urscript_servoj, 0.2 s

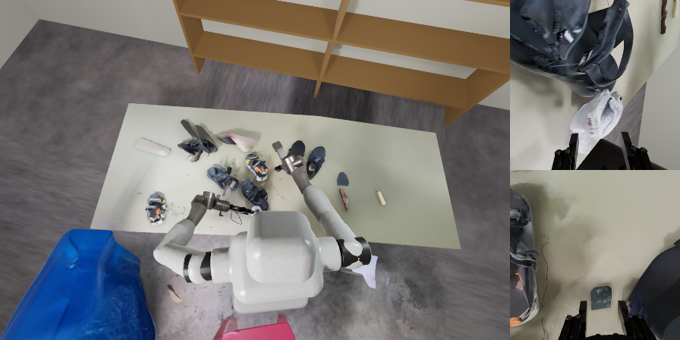R joints 30 7 -31 -50 17 53 2, 521 -130 48, 32 12 -94, 32 -95 -1, 38. L joints -16 38 53 -73 -68 55 -31, 258 80 72, -18 -78 -59, -15 -57 81, 52. Camera -2 49 1435, 35 -2 -94, -9 -100 -2
servoj([0.5240, 0.1249, -0.5353, -0.8683, 0.2910, 0.9318, 0.0383]) # right
rq_move(116) # right
servoj([-0.2810, 0.6594, 0.9248, -1.2718, -1.1918, 0.9646, -0.5433]) # left
rq_move(68) # left

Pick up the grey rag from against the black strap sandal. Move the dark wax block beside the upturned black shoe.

servoj([0.5476, 0.1058, -0.5482, -0.7865, 0.2878, 0.8786, 0.0454]) # right
rq_move(117) # right
servoj([-0.3079, 0.6376, 0.9951, -1.2433, -1.2374, 0.9217, -0.5153]) # left
rq_move(73) # left
